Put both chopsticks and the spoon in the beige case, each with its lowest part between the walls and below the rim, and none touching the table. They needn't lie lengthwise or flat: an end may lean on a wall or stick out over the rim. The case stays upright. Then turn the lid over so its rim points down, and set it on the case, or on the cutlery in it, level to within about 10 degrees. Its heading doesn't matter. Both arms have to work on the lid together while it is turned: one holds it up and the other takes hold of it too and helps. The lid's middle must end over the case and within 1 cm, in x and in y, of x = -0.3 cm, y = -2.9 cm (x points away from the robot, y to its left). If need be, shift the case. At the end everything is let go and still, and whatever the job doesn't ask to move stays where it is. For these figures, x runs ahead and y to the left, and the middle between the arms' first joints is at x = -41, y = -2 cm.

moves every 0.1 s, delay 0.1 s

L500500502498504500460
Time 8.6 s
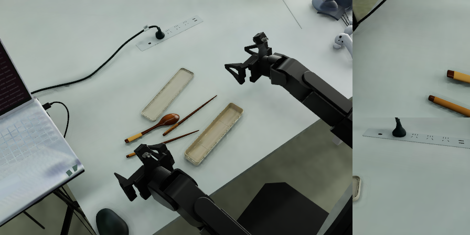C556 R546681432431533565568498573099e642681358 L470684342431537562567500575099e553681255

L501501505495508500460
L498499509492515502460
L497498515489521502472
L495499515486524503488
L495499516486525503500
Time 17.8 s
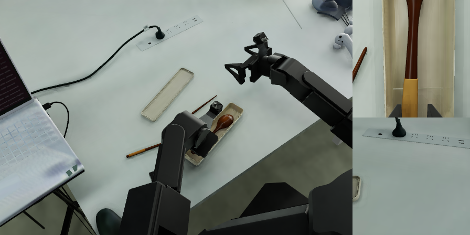C556 R546681432431533565568498573099e642681358 L517698362522594528576501436019e483641275

hold
L500491500
L500481500
L498466504501503499510
L492456507502506500510
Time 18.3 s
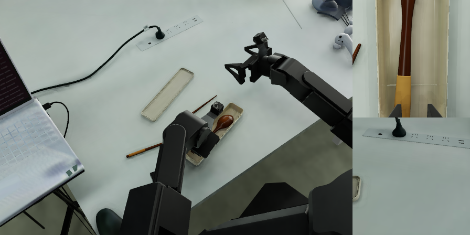C556 R546681432431533565568498573099e642681358 L519697360523594524576498435020e483640276

L473464516504512502506
L463479518504518501500
L452498520500518501500
L453504522499521501500
L461515521500514503500
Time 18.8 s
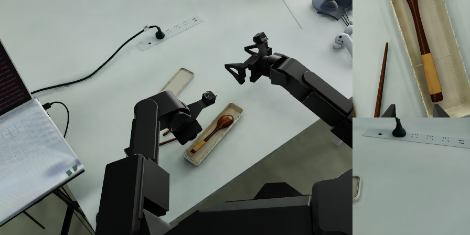C556 R546681432431533565568498573099e642681358 L508688365532593518549500413027e478630284

L471522517500506501500
L488522507
L498522503500497497500e504504507
L500512500e500498502
L496502498
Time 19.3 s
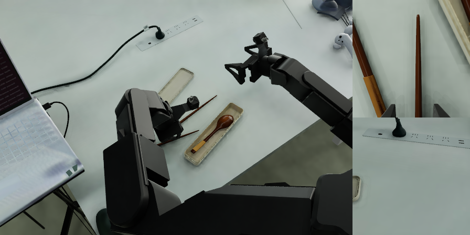C556 R546681432431533565568498573099e642681358 L501700370533593514539500408027e481631295

L495496501
L494496501
L495496502
L495495502
L496496502
L497496502
L497496502
L497496502
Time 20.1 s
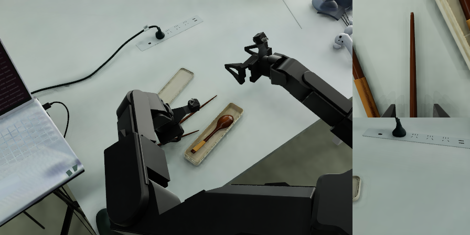C556 R546681432431533565568498573099e642681358 L500699370532594514539500408027e481631296

L498497501
hold
hold
hold
L498507498
L497513498
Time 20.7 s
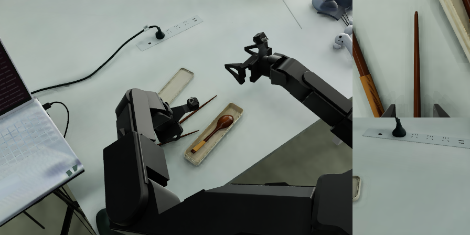C556 R546681432431533565568498573099e642681358 L499699370532594515539501408027e480631296

L499515497
L503514498e500497506
L505511498e500496505
L504508494496502501500
L503504497
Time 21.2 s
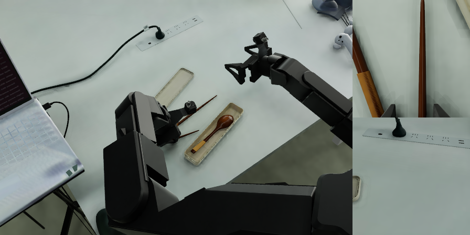C556 R546681432431533565568498573099e642681358 L498703371532593516540502408027e480630297

L503505498
L503505498499501500472
L503505498499501500472
L502504500499500501486
L503504498
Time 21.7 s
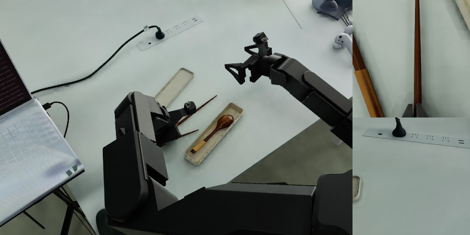C556 R546681432431533565568498573099e642681358 L498703370532594515540501408003e480629297

L502503498
L501502499
L501492499
L501482499
L503465502502499499497
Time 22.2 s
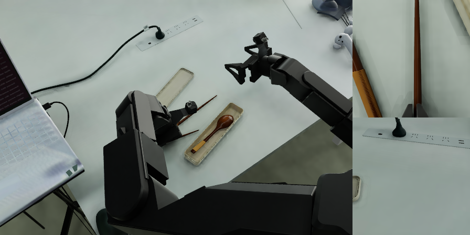C556 R546681432431533565568498573099e642681358 L499702369531594512540499408003e480628297

L504449504503498500497
L515454510504494502497e488477491
L532466514505491500497e494489493
L557482511504490498497
L569488512504486496497
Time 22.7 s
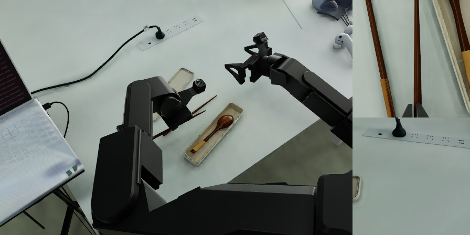C556 R546681432431533565568498573099e642681358 L507685376526594522559503420003e478625294

L577492508504487493497
L576488512505488493497
L560484514506492495497
L543484511506496496497
L519489505504498498497
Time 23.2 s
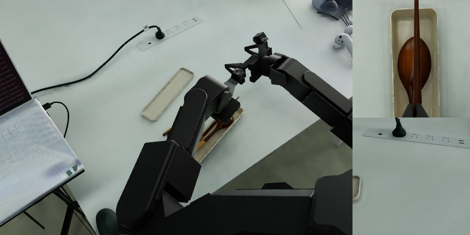C556 R546681432431533565568498573099e642681358 L534684380526592530576500435003e484637296

L507492501503500499497
L501493501
L502493502
L502493502
L502494501
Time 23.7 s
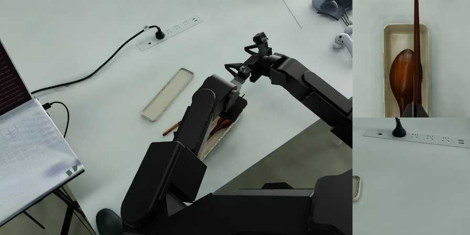C556 R546681432431533565568498573099e642681358 L537683380526591532577500436003e485639296

L502496500
L501498500
hold
hold
hold
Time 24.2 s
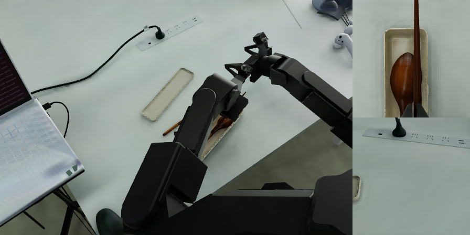C556 R546681432431533565568498573099e642681358 L537682380527590533577500436003e486640296

hold
L500509500
L500519500
L500533498
L498542497
L497534493496500499497
L496522491497500499497
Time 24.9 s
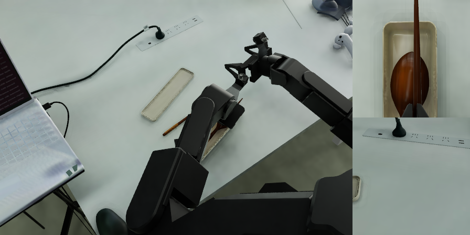C556 R546681432431533565568498573099e642681358 L536692381527590535577502436003e487642295

L492511493
L490509490
L491509491
L496506495
L500505497
